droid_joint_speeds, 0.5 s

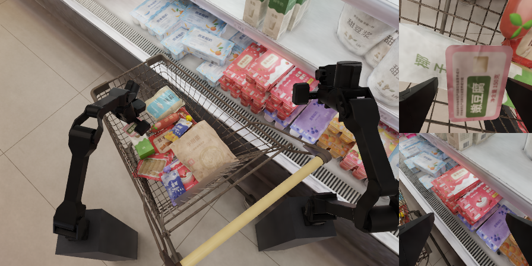R joints 1 71 74 -44 -1 0, 355 -393 457, 75 3 -66, 3 -100 -1, 86. L joints -18 150 110 -49 0 25, 453 260 69, 0 0 -100, -67 -74 0, 79. Camera -151 3 1206, 44 -3 -90, -6 -100 0

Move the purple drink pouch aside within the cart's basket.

[0.00, 0.00, 0.00, 0.00, 0.00, 0.00, 0.00, 0.00, -0.13, 0.03, -0.15, 0.00, 0.00, 0.11]
